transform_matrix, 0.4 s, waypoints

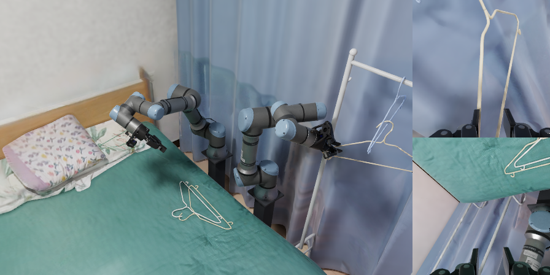R 569 22 478, -46 70 -55, -58 -70 -41, 30. L 92 690 684, -82 31 -47, 53 72 -45, 30. Camera 1254 1326 1598, -48 -65 -58, -81 59 0
right matrix: 0.671 -0.581 -0.461 0.569 -0.129 -0.704 0.699 0.022 -0.730 -0.410 -0.547 0.478; gripper: 0.030
left matrix: -0.200 0.530 -0.824 0.092 0.622 0.719 0.311 0.690 0.757 -0.450 -0.473 0.684; gripper: 0.030

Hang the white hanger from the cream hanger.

right matrix: 0.670 -0.581 -0.461 0.569 -0.129 -0.704 0.699 0.022 -0.731 -0.408 -0.547 0.478
left matrix: -0.052 0.781 -0.622 0.206 0.771 0.427 0.473 0.605 0.635 -0.455 -0.624 0.610
